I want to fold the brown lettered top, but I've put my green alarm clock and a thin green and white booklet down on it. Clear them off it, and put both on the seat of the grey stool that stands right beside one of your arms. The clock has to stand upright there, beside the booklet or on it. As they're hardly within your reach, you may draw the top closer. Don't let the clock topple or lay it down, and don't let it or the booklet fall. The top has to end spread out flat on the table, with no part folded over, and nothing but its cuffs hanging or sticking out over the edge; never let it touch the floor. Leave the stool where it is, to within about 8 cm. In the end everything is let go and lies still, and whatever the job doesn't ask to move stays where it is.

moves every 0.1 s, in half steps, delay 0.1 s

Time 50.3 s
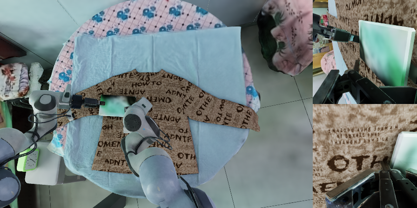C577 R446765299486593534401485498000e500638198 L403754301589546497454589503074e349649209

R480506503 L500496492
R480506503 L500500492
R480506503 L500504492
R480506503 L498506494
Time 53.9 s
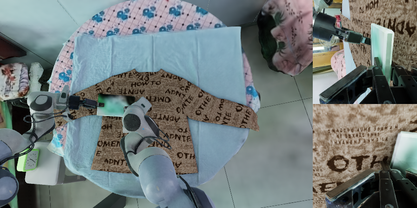C577 R445765300485593534401485498000e500639198 L403750299593536496464593499015e346651209

R488506501 L496498506506500490486
R488506501 L496496506506500492488
R496490500 L494476502506500492488
R504476500 L490456500504500492488
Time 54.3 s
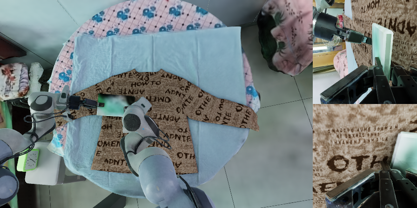C577 R445765300485593534401485498000e500639198 L403750299594534496466594500013e345652208

R520442499 L473434487502500494490
R538406496 L457418474
R538410496 L461434472
R530422491 L473456473
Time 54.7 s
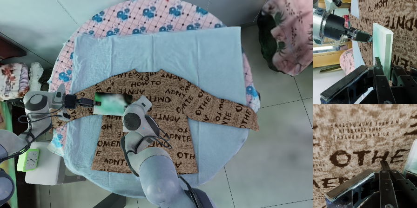C577 R448760302486593535401485499000e501637197 L399741300595530497470595502013e343650207

R519446481 L489480473
R509466478 L501494474
R503474480 L505500476
R503476482 L503500480
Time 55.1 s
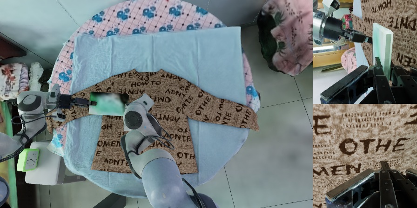C577 R449757301486593535401485499000e504633196 L397739298595530497470595502013e342647205

R505474488 L499496484
R508478492 L498494490
R506484494 L494496496
R502494496 L494500500
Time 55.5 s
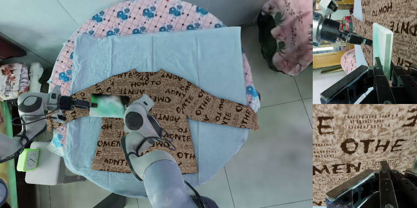C577 R450753300485593534401485498000e505631195 L398738296595530496470595502013e342646204

R498502498 L496504502
R496506500 L498506504
R496506504 L500506504
R496506506 L500504504
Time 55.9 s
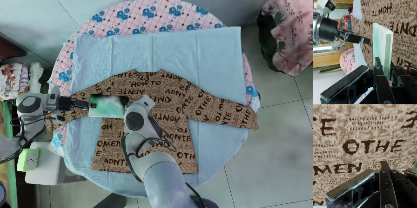C577 R450753299485593534401485498000e506630194 L397738296595531496469595501013e342644204

R496504506 L500504504
R496504506 L500502504
R496504506 L500502504
R496504506 L502502504
R496504506 L502502504
R496502506 L502502504
R494502508 L502502504
R496500508 L502502504
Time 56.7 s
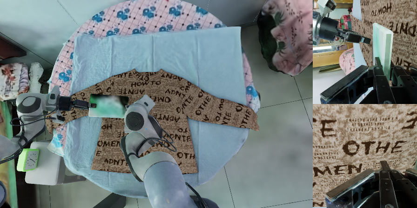C577 R450754299485593533401485498000e506630194 L397738296595531497469595501013e342644204

R496500506 L502502504
L500502504
L500502504
L498502504
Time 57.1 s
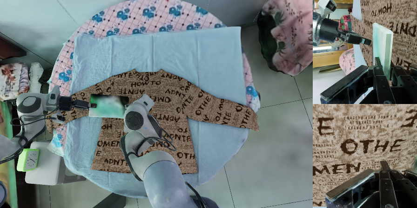C577 R450754300485593534401485498000e505631194 L397738296595531496469595501013e342645204

L498502504
hold
hold
hold
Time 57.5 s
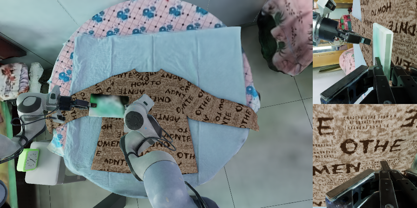C577 R450754300485593534401485498000e505631194 L397739297595531497469595501013e342645204

hold
hold
hold
R517490489500500498514 L483496483500496500490
R533480480 L467496470500490500490
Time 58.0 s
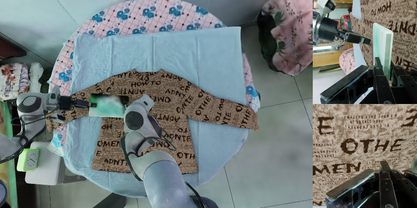C577 R450754300485593534401485498001e506630194 L397739297595531497469595501013e342645203

R562464463502502496510 L431492437500480500490
R587446444 L401486407502470500490
R609432427504502494506 L374480376504462500490
R620424414504500494508 L361474355504458502490
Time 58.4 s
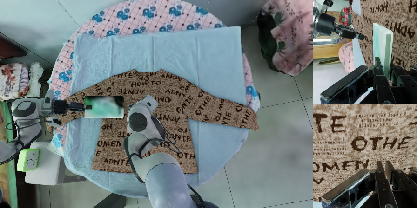C577 R458750298487592536401486499012e508626190 L385739291595529507471596496013e339640198

R624422408504500494515 L360472343502456504490
R624424404502500494508 L366474340502456506490
R622426406502500492516 L374474344502456508490
R620428408502500492508 L381476348502456506490
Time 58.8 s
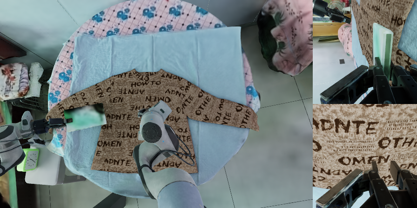C577 R475740289490592538401489500028e515615179 L361737272591529529473596489013e334628183

R616428408504498492515 L383476351504456506490
R614430408504498494508 L383474353504456504490
R614430408504500494516 L383472357504456504490
R614430410504500494509 L383470359506456502490
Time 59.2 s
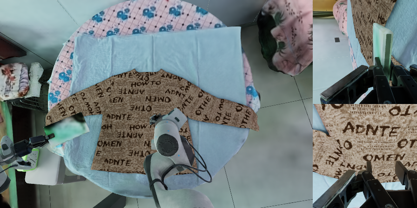C577 R491730281493592540400492500044e522607166 L339736253581532548474595481013e333619170

R614430410504500494516 L385468363506458502490
R614430410504500492508 L385470365506458502490
R614430408502500492515 L386474367506458502490
R612432407502500492508 L388478369506458502490
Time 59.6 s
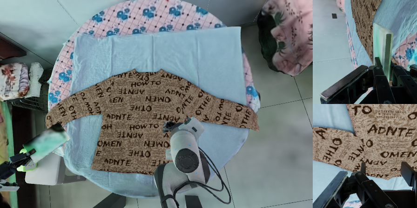C577 R505722273495591542400494501060e527603152 L319735237570532564478595476013e333616161

R610432407502500492516 L388484371506458502490
R610432409502500494508 L388492371506458504490
R608432409502500494515 L388502375506456504490
R606434411504500494508 L384512379506456504490
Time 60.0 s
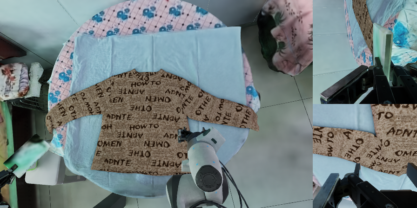C577 R522713264498590544400497502076e531601136 L298735218553533578484594471013e330615152

R588444422504500494511 L383532390506456502490
R573454430502500494500 L381554396506456502490
R545472446 L390592411508458502490
R526484461 L400622425508460502490
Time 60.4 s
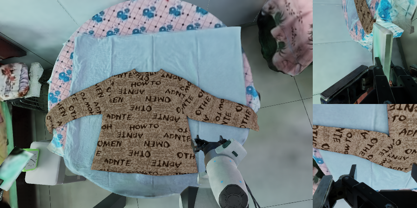C577 R535704255499589545400498503087e535602120 L276740198528533590492594468013e323620145

R513494473 L432658453506468502490
R511498477 L457682478504476502490
R511500479 L482696501502482502490
R511500481 L495698516502486504490
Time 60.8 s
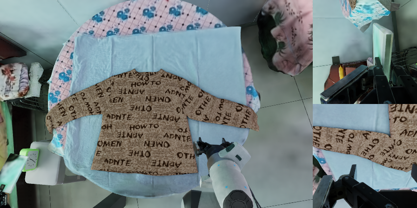C577 R535704254499589545400498502087e535603117 L266763192513532594498595468013e309635144

R511498483 L501696522504488504490
R509494486 L501692522504490504490
R506494490 L501690514504492504490
R500496494 L498688508504492506490
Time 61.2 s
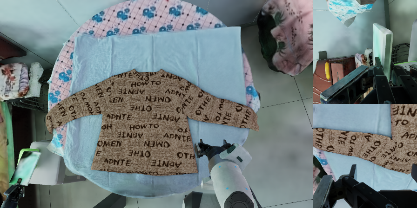C577 R537703252500589545400499502087e535603115 L267792196508533594500594467013e298657146

L498684504504494506490
L498680502504496506490
R498502504 L496650502504498506490
R500502506 L494624502504498506490
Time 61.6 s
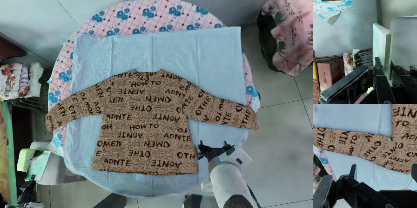C577 R537703251501589545400500501087e534604114 L268818196506533594501594467013e294680145

R500502506 L494586502504498506490
R500502506 L494560502504498506490
R500502506 L494542502504498504490
R500502506 L496534500
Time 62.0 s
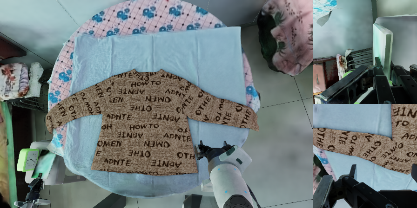C577 R537703251501589545400500501087e534604114 L267830196506532594499595468013e294694144

R500502506 L500522500
R500502506 L502512500
R500502506 L506506500
R500502506 L508502500
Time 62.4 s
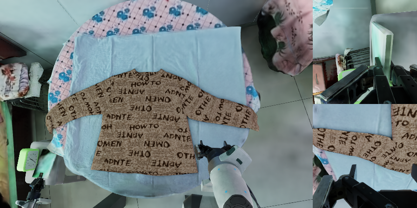C577 R537703251501589545400500502087e534604114 L266834196506532595498595468013e295698144

R500500506 L510500500
R500500506 L510500500
R500498504 L510500500
L508500500
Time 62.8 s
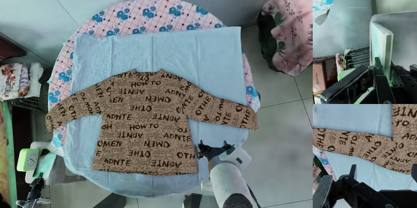C577 R537703252501590545400500502087e534604115 L266834196505531595499595469013e295698143

L506498498
L504496498
L504496498
L506496500
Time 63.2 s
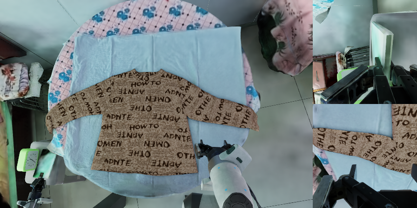C577 R537703252501590545400500502087e534604115 L266834196504530595500595470013e295699142

L506496500
L506496500
L504496500
L502496498
L502496498
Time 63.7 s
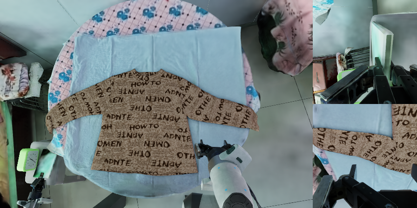C577 R537703252501589545400500502087e534604115 L267834196505531595499595469013e295699142

L502496498
hold
hold
hold
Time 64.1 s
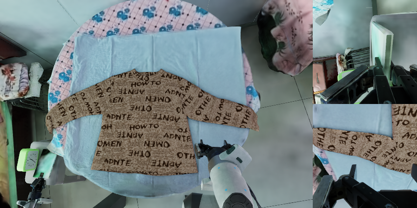C577 R537703252501589545400500502087e534604115 L267834196505531595499595469013e295699142

hold
hold
hold
hold
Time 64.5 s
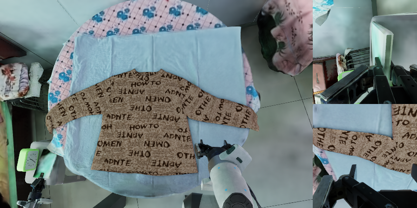C577 R537703252501589545400500502087e534604115 L267834196505531595499595469013e294698142

hold
hold
L498496500498500500514
L498492502
L498494504488500501520
